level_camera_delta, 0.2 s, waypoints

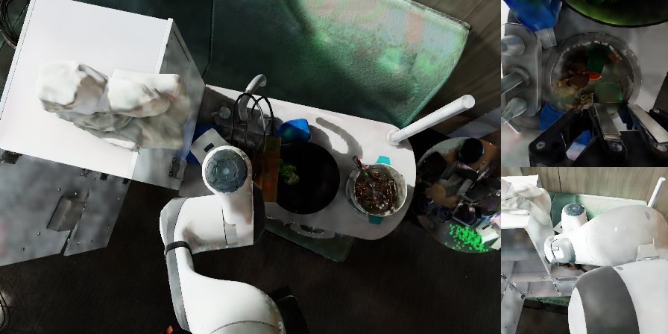R -48 976 161, -3 98 17, -10 17 -98, 29. Camera 1051, 0 99 17, 100 0 0

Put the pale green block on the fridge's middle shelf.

R501499498500501500471
